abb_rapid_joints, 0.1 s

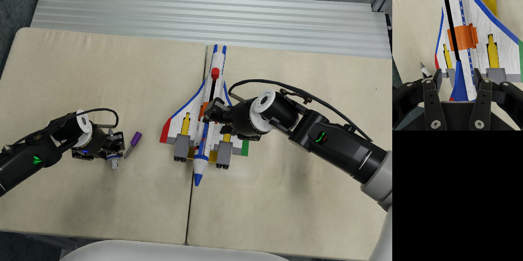R joints -66 -28 77 -87 -53 49 21, 456 -44 176, 21 53 -82, -25 -78 -57, 51. L joints -44 39 -63 -85 8 50 -51, 405 215 51, 7 -25 -97, -28 93 -26, 36. Camera 98 -28 962, 39 3 -92, 8 -100 0
T_ROB_R: MoveAbsJ [-65.9,-28.4,76.7,-87.5,-52.8,48.6,21.4], vmax, fine, tool0;
T_ROB_R: g_MoveTo 51.5;
T_ROB_L: MoveAbsJ [-43.7,39.3,-63.3,-84.6,7.5,49.9,-51.2], vmax, fine, tool0;
T_ROB_L: g_MoveTo 35.9;

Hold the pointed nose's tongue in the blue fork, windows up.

T_ROB_R: MoveAbsJ [-70.3,-27.2,82.2,-87.8,-53.6,48.5,18.8], vmax, fine, tool0;
T_ROB_R: g_MoveTo 52.3;
T_ROB_L: MoveAbsJ [-39.9,39.1,-57.8,-86.0,10.0,57.3,-46.0], vmax, fine, tool0;
T_ROB_L: g_MoveTo 0.0;
